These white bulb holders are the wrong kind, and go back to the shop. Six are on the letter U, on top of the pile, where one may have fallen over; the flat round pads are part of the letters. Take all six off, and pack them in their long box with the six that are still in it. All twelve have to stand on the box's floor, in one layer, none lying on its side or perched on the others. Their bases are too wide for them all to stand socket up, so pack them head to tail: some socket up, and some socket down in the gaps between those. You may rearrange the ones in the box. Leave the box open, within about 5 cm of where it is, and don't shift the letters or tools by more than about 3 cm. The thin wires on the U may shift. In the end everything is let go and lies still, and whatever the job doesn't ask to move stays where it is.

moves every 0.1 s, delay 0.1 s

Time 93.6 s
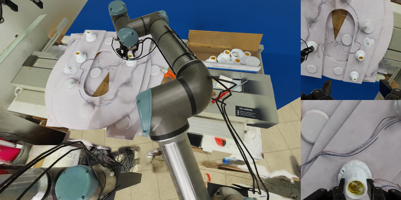C562 R454667414496600508413500451043 L387569384497591542400500494088

R500493499500500500460
R500489499
R500484499
R500479499
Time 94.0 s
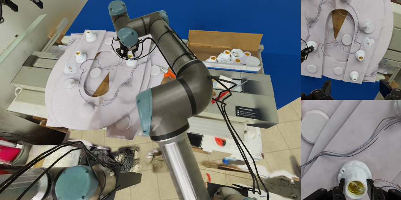C562 R454666414496600507413500451043 L387569384497591542400500494088

R500475500
R500473500
R500478500
R500483500
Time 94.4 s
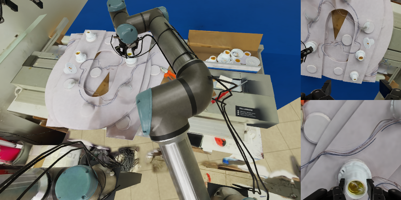C562 R454661414496600507413500451043 L387569384497591542400500494088

R500489500
R500492500
R500494500
R500495500
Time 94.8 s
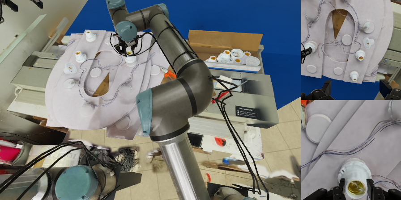C562 R454659414496600507413500451043 L387569384497591542400500494088

R500496500
hold
hold
hold
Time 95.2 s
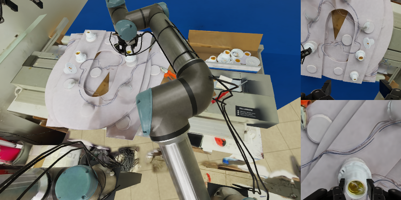C562 R454658414496600508413500451043 L387569384497591542400500494088

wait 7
R515501506
R557500522499501500490
R618497541499503500490
R611495538
R662493545500504500490
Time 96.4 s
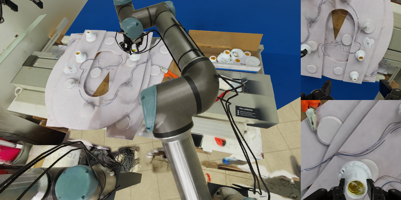C562 R470658420496600507412500452043 L387569384497591542400500494088

R628495532
R674494531500503500490
R637495521
R603496513
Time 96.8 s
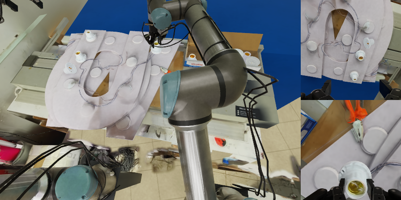C562 R505657428496600507411500455043 L387569384497591542400500494088

R636495507500503500490
R605496503
R645496497500503500490
R614496495
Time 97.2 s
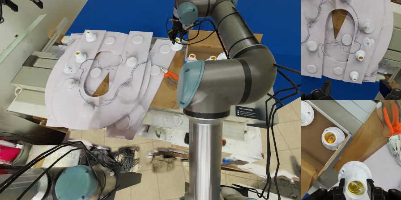C562 R533657430497600507410500457043 L387569384497591542400500494088

R625497489501503500490
R607497487
R579497489
R552498492
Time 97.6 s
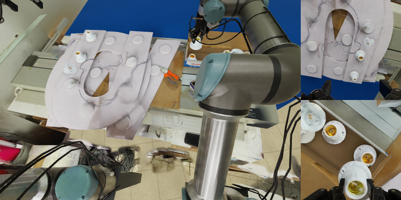C562 R561656428497600507409500459043 L387569384497591542400500494088

R529498495
R514498497
R507498499
R503498499
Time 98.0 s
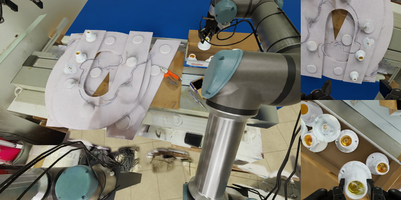C562 R568656427497600508409500459043 L387569384497591542400500494088

hold
hold
hold
hold
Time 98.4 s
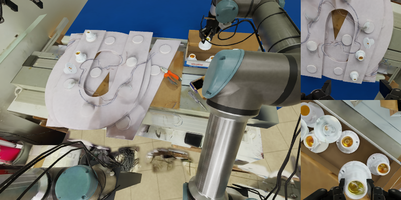C562 R569656427497600508409500459043 L387569384497591542400500494088

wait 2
L499502501500499499500
L497508505499495497500
L494517509497491494500
L489530515495485491500
L484543520493478487500
L479555525491472483500
